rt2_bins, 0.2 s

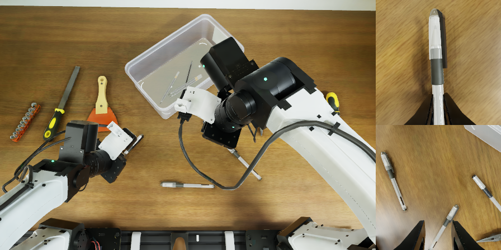R 239 -60 199, 8 24 -97, 94 -33 0, 25. L 222 171 23, 38 -32 -87, -64 -77 1, 9. Camera 39 -1 747, 36 -1 -93, 1 -100 1

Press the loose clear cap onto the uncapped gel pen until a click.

0 128 128 128 128 128 128 184 127 128 128 128 128 127 173
